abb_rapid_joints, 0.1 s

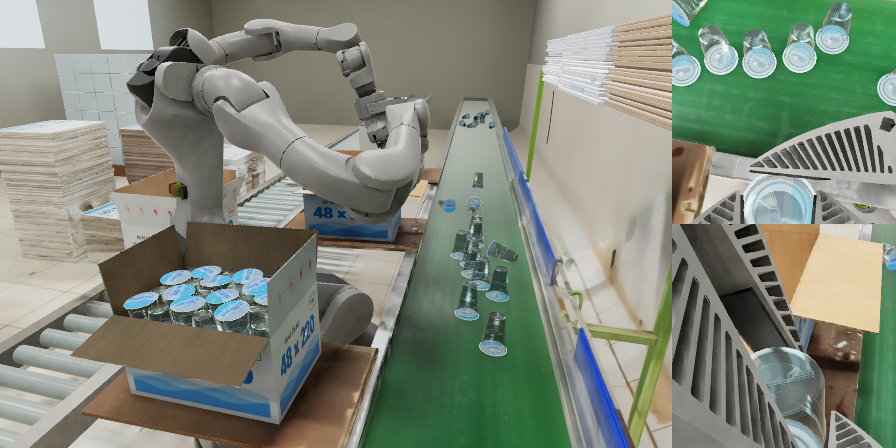R joints -65 -65 -14 -128 64 -58 18, 532 -94 277, 47 62 -62, 80 -61 0, 52. L joints -27 17 103 -85 -151 56 44, 528 -97 324, 27 -24 -93, -67 -74 -1, 38. Camera -375 -1036 646, 56 76 -34, 81 -59 0
T_ROB_R: MoveAbsJ [-64.9,-65.4,-13.7,-128.3,63.9,-57.5,17.6], vmax, fine, tool0;
T_ROB_R: g_MoveTo 52.4;
T_ROB_L: MoveAbsJ [-26.8,17.4,102.9,-85.0,-150.7,56.5,43.8], vmax, fine, tool0;
T_ROB_L: g_MoveTo 38.4;

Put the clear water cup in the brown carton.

T_ROB_R: MoveAbsJ [-65.0,-65.6,-13.8,-128.2,63.9,-57.4,17.6], vmax, fine, tool0;
T_ROB_R: g_MoveTo 40.4;
T_ROB_L: MoveAbsJ [-26.9,17.3,103.1,-85.1,-150.9,56.2,43.8], vmax, fine, tool0;
T_ROB_L: g_MoveTo 24.6;
